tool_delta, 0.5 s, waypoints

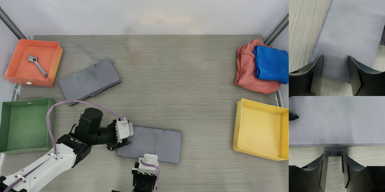R 5 817 49, 12 55 83, 99 -1 -13, 22. L -66 806 154, 82 55 16, 20 0 -98, 45. Camera 863, 0 93 37, 100 0 0

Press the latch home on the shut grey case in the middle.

R484499526501502499499 L486507500498495495499
